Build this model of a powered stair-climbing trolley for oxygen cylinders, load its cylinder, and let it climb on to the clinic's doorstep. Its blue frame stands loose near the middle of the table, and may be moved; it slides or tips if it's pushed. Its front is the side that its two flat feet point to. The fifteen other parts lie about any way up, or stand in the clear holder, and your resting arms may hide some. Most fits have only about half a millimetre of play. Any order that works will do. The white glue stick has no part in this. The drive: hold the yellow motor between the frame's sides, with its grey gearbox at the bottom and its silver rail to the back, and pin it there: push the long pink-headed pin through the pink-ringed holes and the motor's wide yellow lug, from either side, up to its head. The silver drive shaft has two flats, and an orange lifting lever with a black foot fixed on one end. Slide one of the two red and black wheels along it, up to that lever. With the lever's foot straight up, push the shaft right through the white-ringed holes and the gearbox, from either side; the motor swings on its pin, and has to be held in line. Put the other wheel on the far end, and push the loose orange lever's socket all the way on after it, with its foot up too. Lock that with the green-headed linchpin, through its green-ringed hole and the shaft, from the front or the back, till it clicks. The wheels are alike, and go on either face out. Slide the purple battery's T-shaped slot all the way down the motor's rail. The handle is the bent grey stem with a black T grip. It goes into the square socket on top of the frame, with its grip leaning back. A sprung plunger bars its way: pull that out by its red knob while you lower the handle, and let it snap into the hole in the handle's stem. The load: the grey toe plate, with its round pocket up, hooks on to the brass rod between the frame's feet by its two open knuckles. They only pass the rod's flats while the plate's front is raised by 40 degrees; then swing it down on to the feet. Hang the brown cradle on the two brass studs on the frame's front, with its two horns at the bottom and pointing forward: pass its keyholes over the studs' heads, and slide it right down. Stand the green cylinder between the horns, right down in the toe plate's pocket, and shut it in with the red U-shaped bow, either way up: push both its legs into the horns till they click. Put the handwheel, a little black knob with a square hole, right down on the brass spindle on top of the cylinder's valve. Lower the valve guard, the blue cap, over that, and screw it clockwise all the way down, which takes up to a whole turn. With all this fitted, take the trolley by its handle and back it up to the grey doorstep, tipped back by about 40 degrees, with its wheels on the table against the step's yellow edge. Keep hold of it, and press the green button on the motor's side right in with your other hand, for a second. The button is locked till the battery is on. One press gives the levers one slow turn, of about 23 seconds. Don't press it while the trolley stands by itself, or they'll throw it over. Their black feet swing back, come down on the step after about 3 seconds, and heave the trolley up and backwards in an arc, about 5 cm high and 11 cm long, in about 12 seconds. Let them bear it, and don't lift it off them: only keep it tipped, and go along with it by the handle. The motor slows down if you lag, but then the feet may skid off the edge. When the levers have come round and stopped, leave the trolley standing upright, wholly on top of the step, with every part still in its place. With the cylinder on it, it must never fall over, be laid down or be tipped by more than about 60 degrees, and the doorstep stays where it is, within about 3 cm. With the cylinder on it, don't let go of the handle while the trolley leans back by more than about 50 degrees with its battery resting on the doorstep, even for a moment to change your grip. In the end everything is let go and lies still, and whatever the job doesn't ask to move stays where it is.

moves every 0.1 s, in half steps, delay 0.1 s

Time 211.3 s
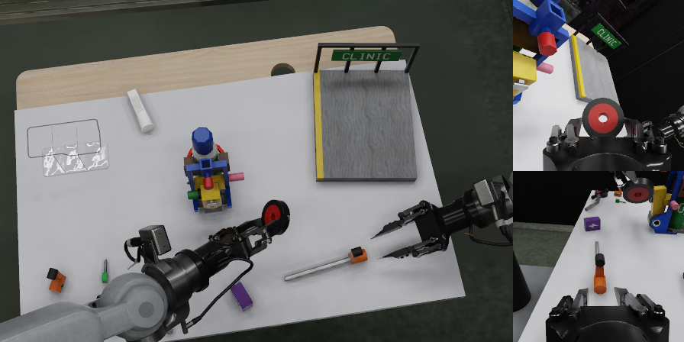C570 R549808327419555480476501597037e628708280 L505783337572541555560423479060e379713257

Re503512490 L491494505502498488490
Re504514488 L494496501501498490490
L496490501502498486490
L494492503500498486490
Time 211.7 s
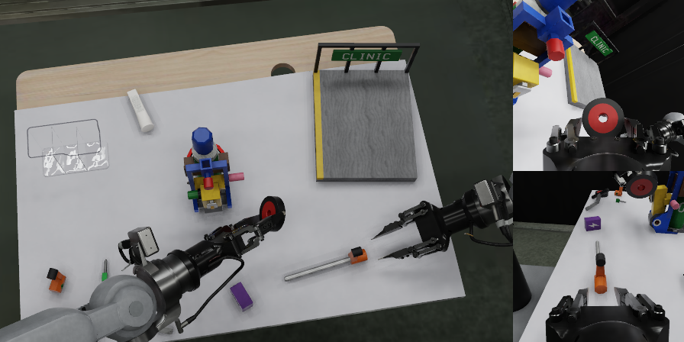C570 R549808327419555480476501597037e629709279 L504780337576533556552417478060e378715254

L493492505500500486490
L496492503502500486490
L494500503501498494490
L496506499
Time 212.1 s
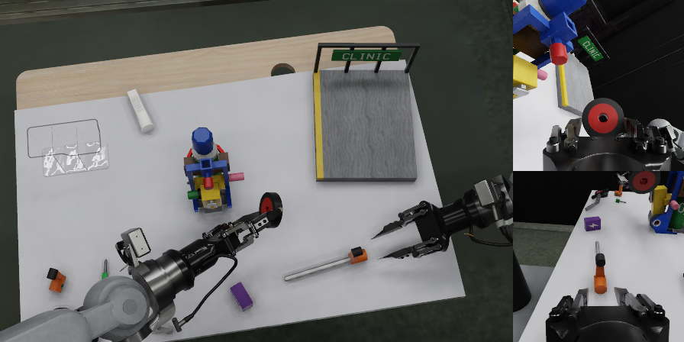C570 R549808327419555480476501597037e629709279 L503779338578526557545414477060e378716252

hold
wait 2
R488510496500498500500
R477518493
R478514495
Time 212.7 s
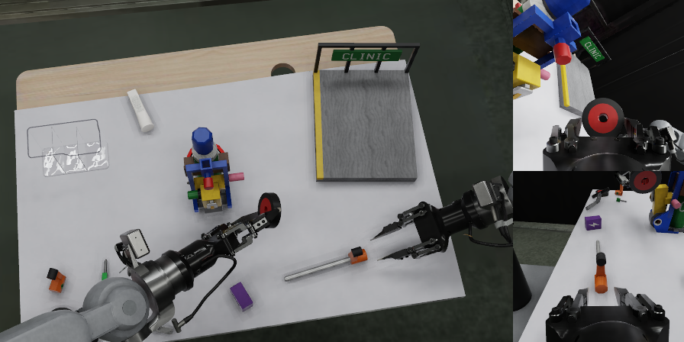C570 R547809327419556479476501597037e628710279 L503779338578526557545414478060e378717252

R483512494498498502500
R483516494e494524499
R483516492e495524495
R488508498
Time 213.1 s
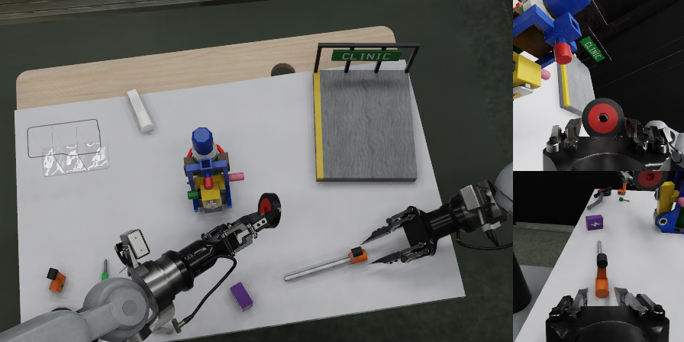C570 R544812325419555478475502597037e627713280 L503779338578526557545414478060e378717252

R486504500
R484506498
R484508496
R484508496
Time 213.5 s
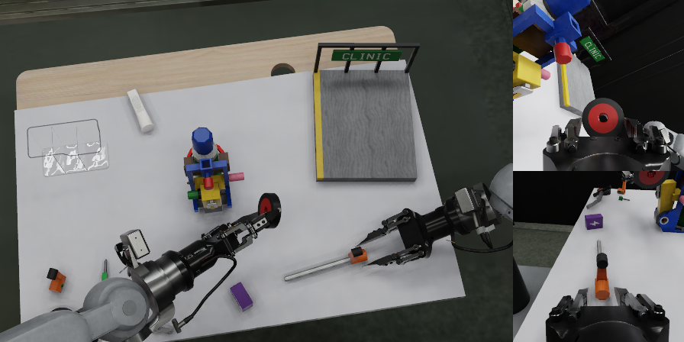C570 R542813325419555478475501597037e627714279 L503779338578526557545414478060e378717252

R488508496e497518496
R492504497500500502463e499516494
R496500499500500502463
R498500502500500502475
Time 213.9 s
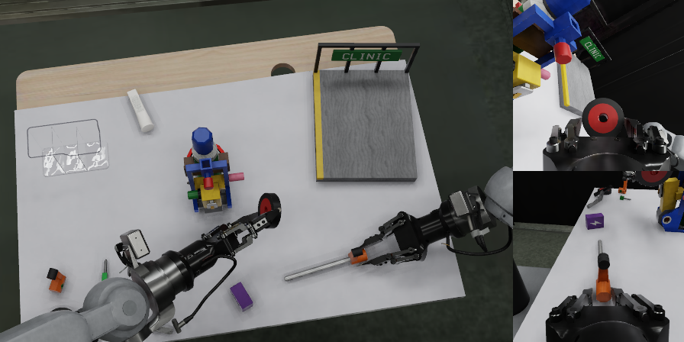C570 R540814324419554478475501597021e626716279 L503779338578526557545414478060e378717252

R497500504500500500480
R497500504500500500480
R498500502500500500480
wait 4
R497482506500502502490 L498506500494498487490
R497466508500506502490 L494514499488498472490
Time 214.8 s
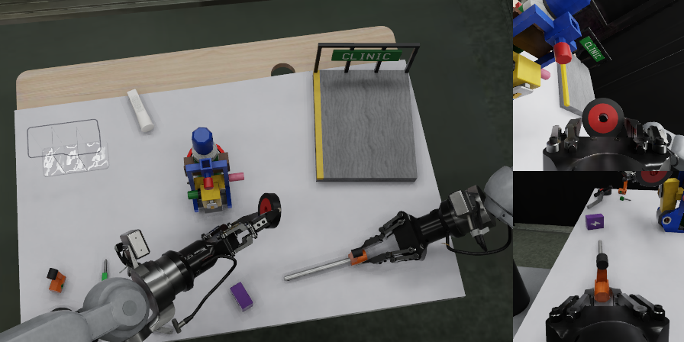C570 R540814324419554478475502597021e627715278 L503778338579523557542412479060e379718252

R497448524501516506490 L488530500486496470490
R495438538501524510490 L487532504486494470490
R494438542499518504490 L492528501486496472490
R493446539498508500490 L494526501489496478490
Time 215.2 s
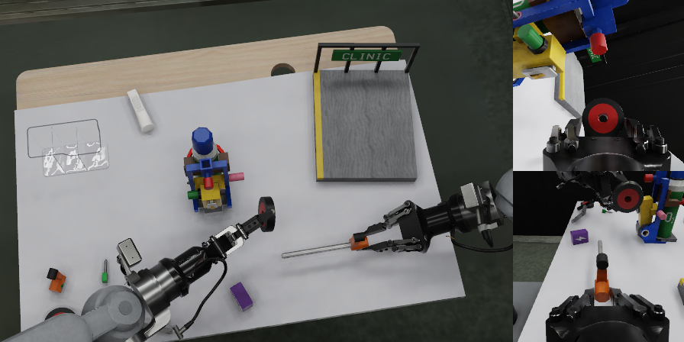C570 R540803331415552488488502599021e630712275 L502783337581511557521403489060e380724251

R489448537500506500490e505496495 L494520503492496483490
R495472520e503502490 L498512502495498489490
R496478512 L497510504495498491490
R496480514 L499506504495498491490
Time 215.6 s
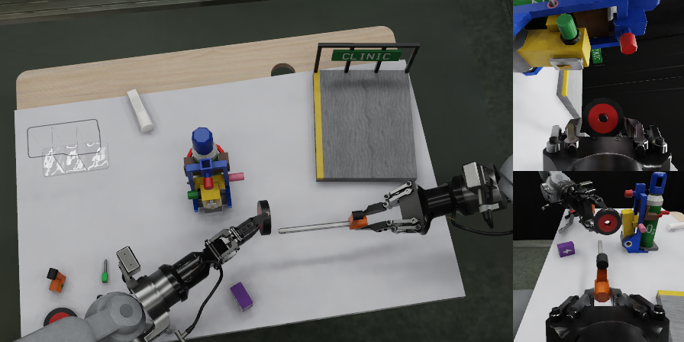C570 R539796336415552490491503600021e631710274 L501785337581506558511401494060e382728251

R495476520 L500508502495500491490
R496480518502498500490 L500506502495500491490e507518493
R498486514 L499506504497498494490e505516493
R496486514 L499504504497498494490
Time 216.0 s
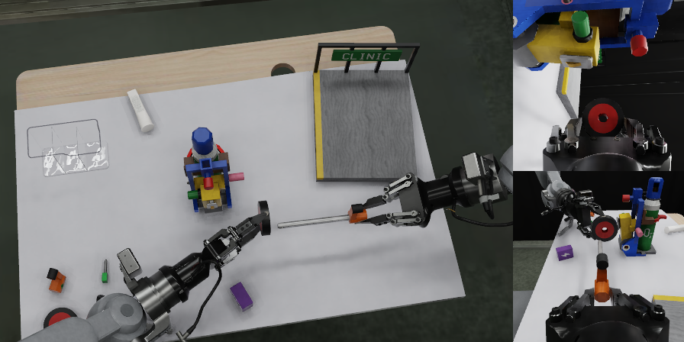C570 R538792339415552490489502599021e631710275 L501787337581503558506400497060e383730250

R498486512 L501504504
R496486512500500498490 L499504504499500496490
R498486514 L500502502497500494490
R497490508
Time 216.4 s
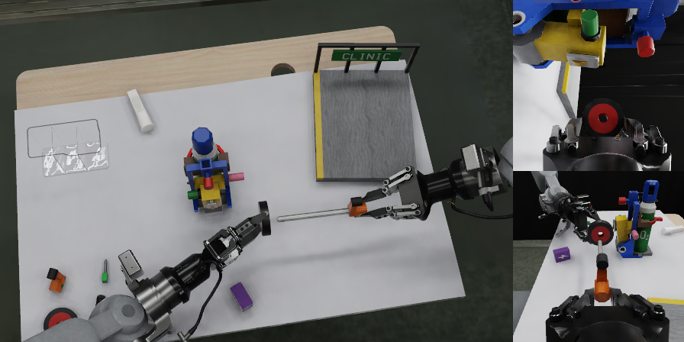C570 R538790341416553490490502599021e631709275 L501787337581501559502400499060e384732250

R498494502
hold
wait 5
L504504501500500498490
L508508499499500496490
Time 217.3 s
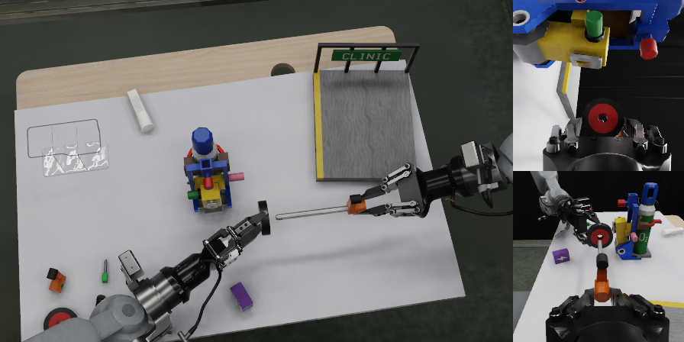C570 R537790341416553490489502599021e630709276 L501787338581500559501400499060e385732250

L506510497
L508506499
L512502502
L510500501
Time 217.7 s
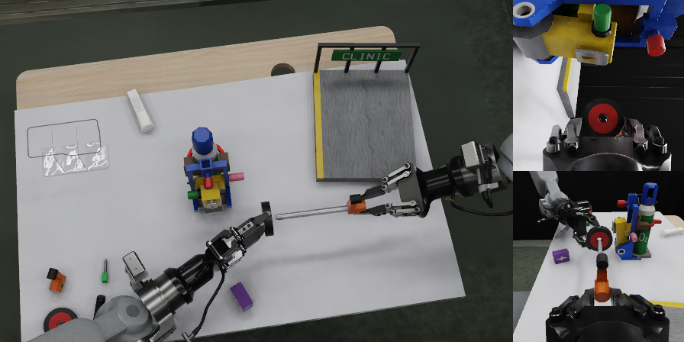C570 R537790341416553490490502599021e630709276 L503789338581500559500400500060e386734251

L508500501
L510500501
L514500500
L516500500
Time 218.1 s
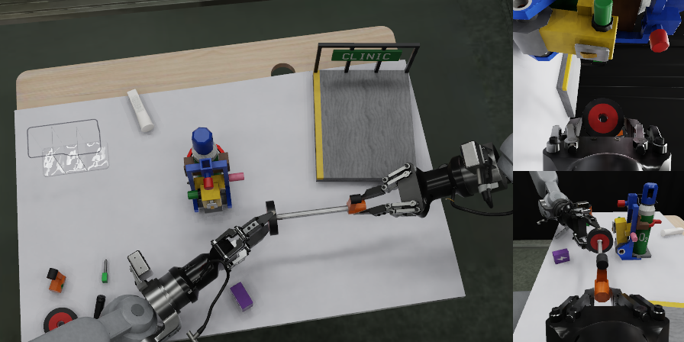C570 R537790341416553490490502599021e630709276 L505789338581500559500400500060e387735252

L516500500
L516500500
L514500500
L514500500
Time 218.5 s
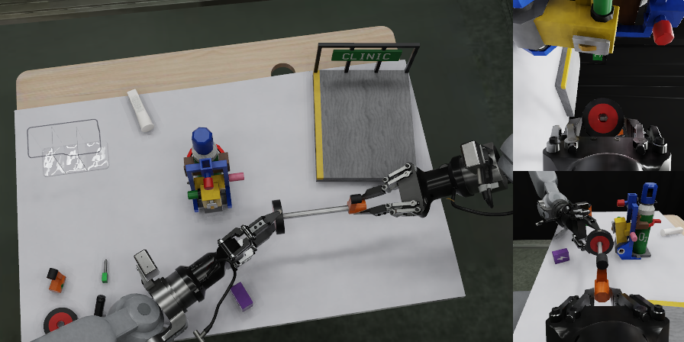C570 R537790341416553490490502599021e631709276 L508788338581500559500400500060e388736253

L514500500
L514500500
L514500500
L514500500
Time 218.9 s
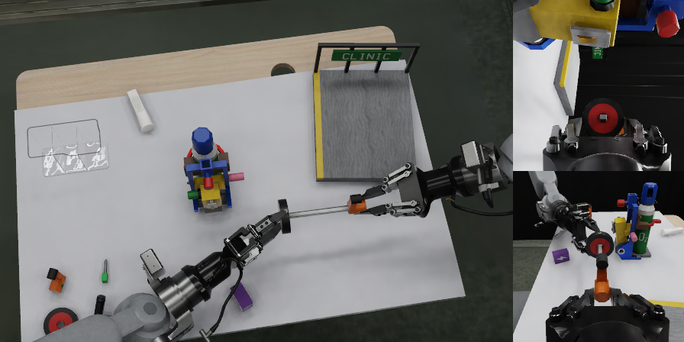C570 R537790341416553490490502599021e631709276 L510788339581500559500400500060e389737254

L514500502
L514500502e506512497
L514500502e508514497
L512500500
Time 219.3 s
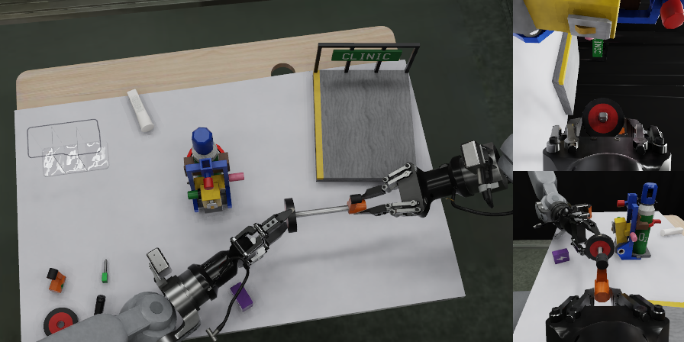C570 R537790341416553490490502599021e631709276 L513788339581500559499400500060e390738254

L512500500
L514500500
L514500500
L514500500
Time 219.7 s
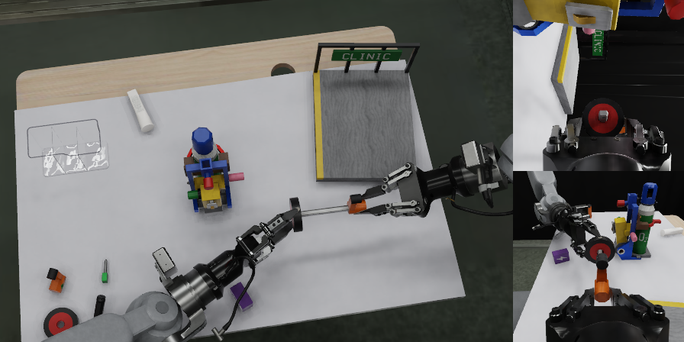C570 R537790341416553490490502599021e631709276 L515788339581500559500400500060e391740255

L514500502
L512500502
L512500502
L514500502
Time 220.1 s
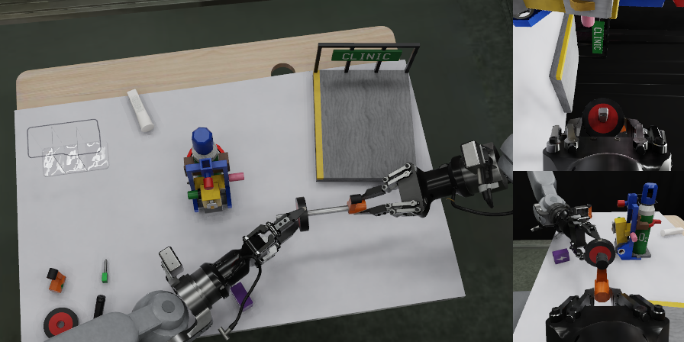C570 R537790341416553490490502599021e631709276 L518788340581500559500400500060e393741256

L514500502
L512500502
L512502502
L512502502
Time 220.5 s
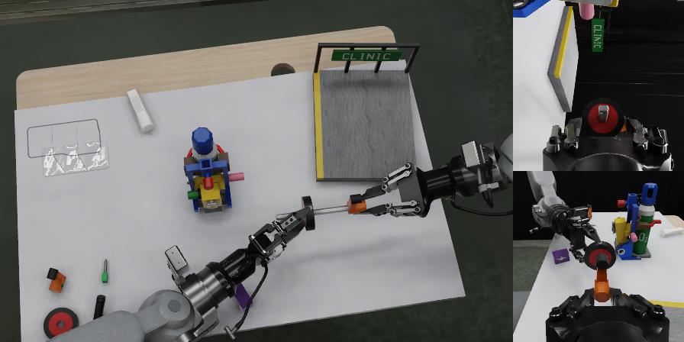C570 R537789341416553490490502599021e631709276 L521788340581500559500400500060e394741257

L512500502
L514500502
L512500502
L512500502
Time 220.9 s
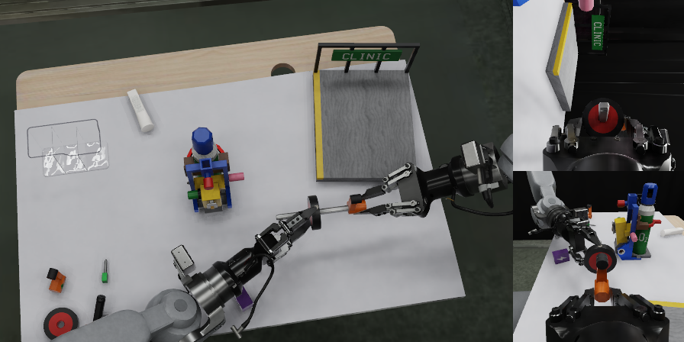C570 R537789341416553490490502599021e631709276 L523788340581500558500400500060e396743257

L512502502e510512497
L512502502e508514497
L512500502
L514500502
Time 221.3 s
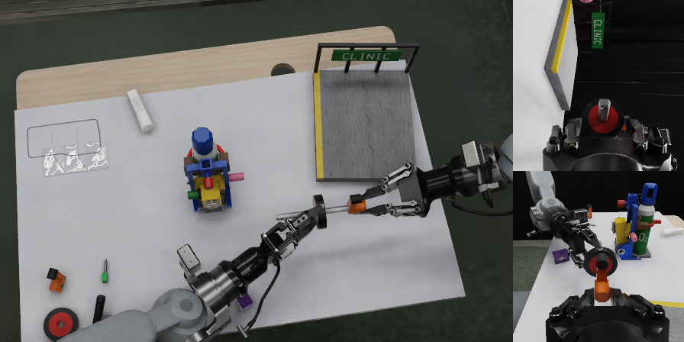C570 R537789341416553490490502599021e631709276 L526788340581500559499400500060e397744257

L512500502
L512500502
L514502502
L514500502
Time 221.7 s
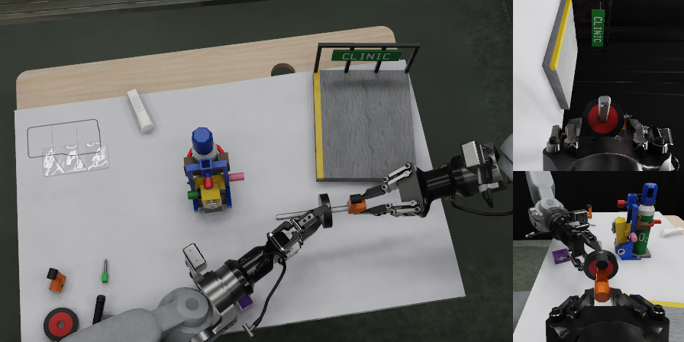C570 R537789341416553490490502599021e631709276 L528788341581500559499400500060e398745258

L512500502
L512502502
L512502502
L512500502
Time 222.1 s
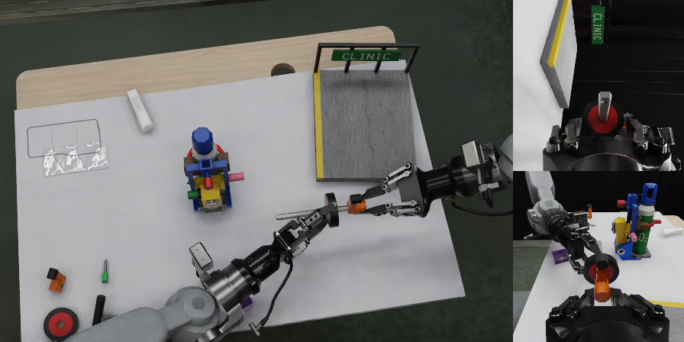C570 R537789341416553490490502599021e631709276 L531788341581500559499400500060e400746259

L514500502
L512500502
L512500502
L512502502
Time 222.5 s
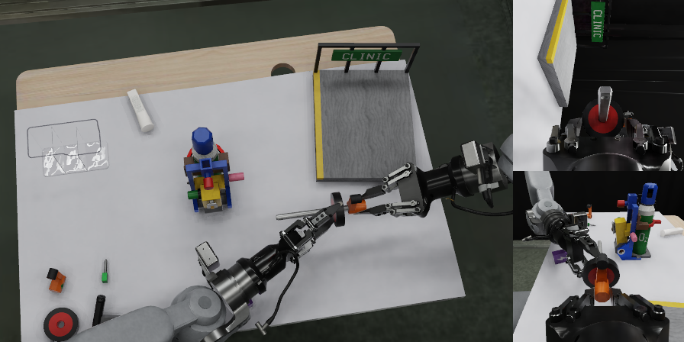C570 R537789341416553490490502599021e631709276 L533788341581500559499400500060e402747260

L512500502
L506502501
Le503508494
hold
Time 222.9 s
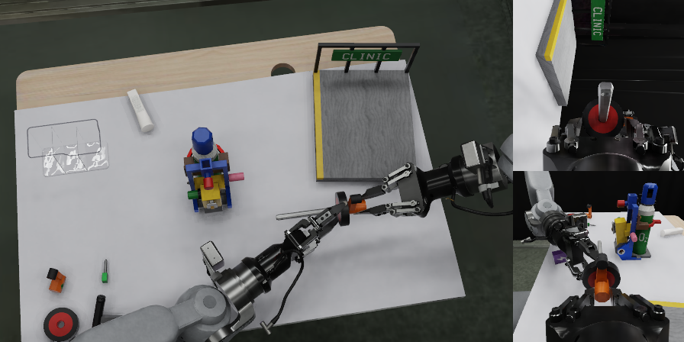C570 R537789341416553490490502599021e631709276 L535788341581500559500400500060e403748261

hold
hold
hold
L500500500500500500514
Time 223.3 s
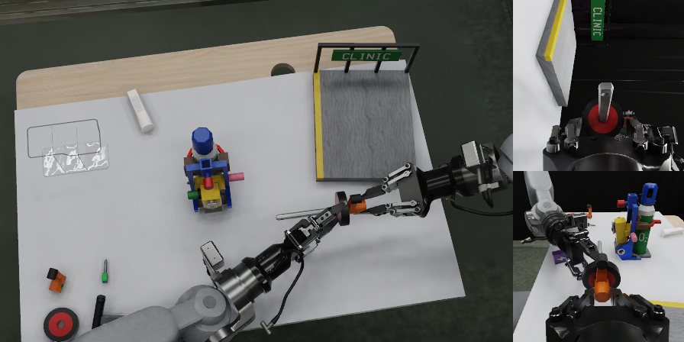C570 R537789341416553490490502599021e631709276 L535788341581500559500400500060e403748260

L500500500500500500512
L500500500500500500510
hold
hold
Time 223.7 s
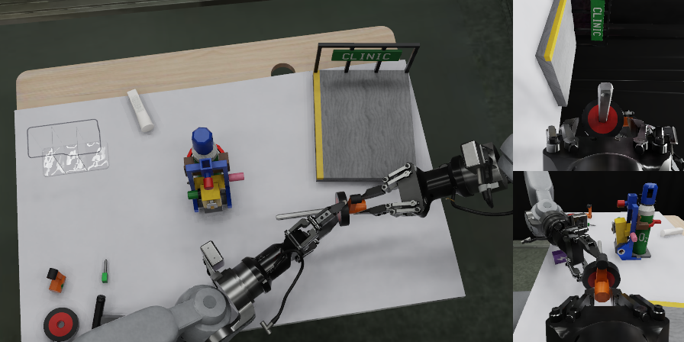C570 R537789341416553490490502599021e630709276 L535788342581500559499400500070e402748259

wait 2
R488504515500502500490 L480502485
R478506529500504500490 L458502470
R466518542500504500490 L451508473502498514500
R465532550502506500490 L462510485503496527500
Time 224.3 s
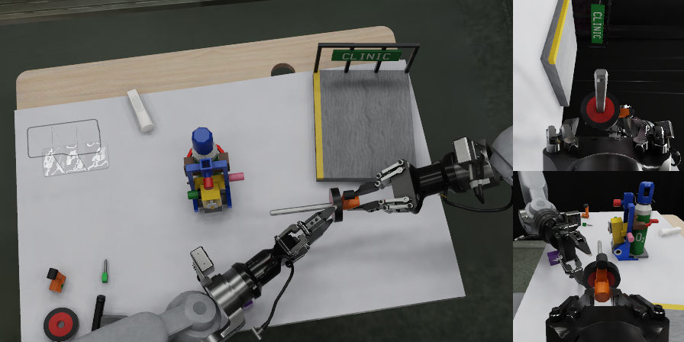C570 R533792346416553491491502600021e627711279 L528790338580503560504400500070e398746257

R473528539 L476496495503496521500
R480538528 L476494497503496521475
R476552529 L469504494503496527475e472476486
R477548521 L472498496503498521483e476480485
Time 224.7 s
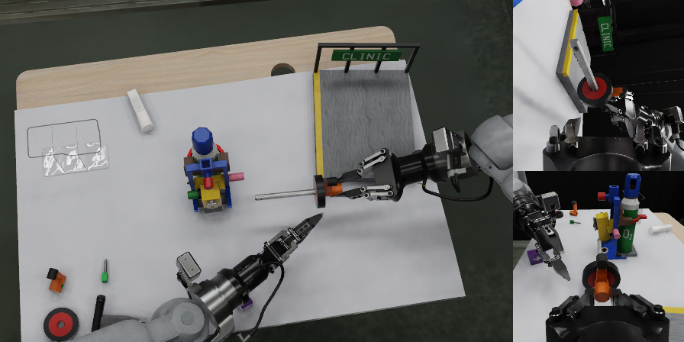C570 R526799353415552493493501600021e620717286 L522792337576518562523403499050e392740255

R474546517498496500490 L468496500503496521500
R467550520500492500490 L460504499504494529500
R470538512e457536522 L470498498503496521500
R495518505e486518502 L470498498503496521500
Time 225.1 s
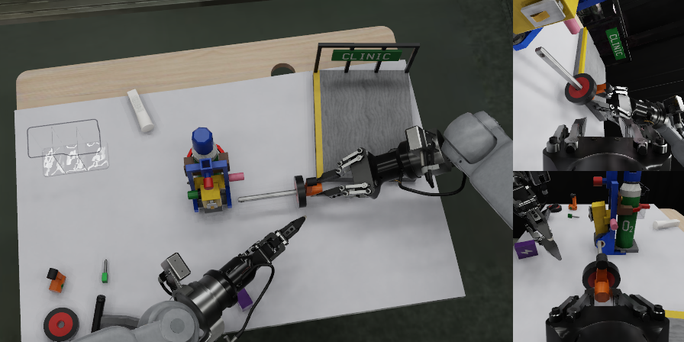C570 R519808355416552489488502599021e613723292 L515792337570528565539408498047e387735253

R507502507 L456506500504494531500
R503498504 L449502501503494535500
R503498504 L451500502504496533500
R502498502 L451500506504496533500e486478498
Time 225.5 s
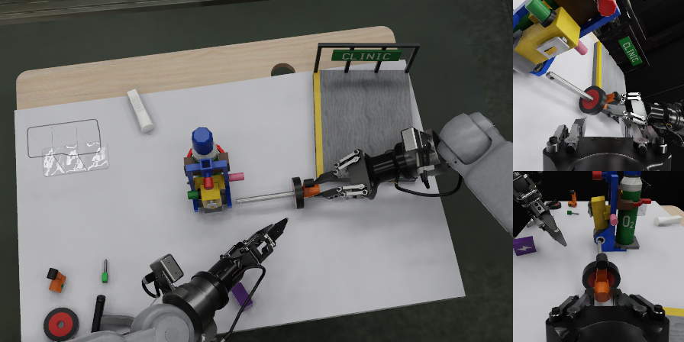C570 R520809355416553489489502599021e611725292 L505795338558543569560420499047e384729254

L451502506503494535500e492484499
L455498506505492535500
R501498504 L457496508506494533500
R501498504 L461500507504496533500
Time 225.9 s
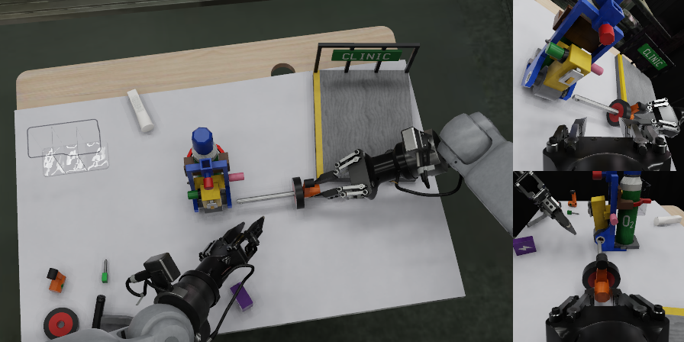C570 R520809355416552489489502599021e611725292 L494797339541554573579439501047e383725255

L460498509503494535500
L467496508503494535500
L471496508503496535500
L474496511503496535500
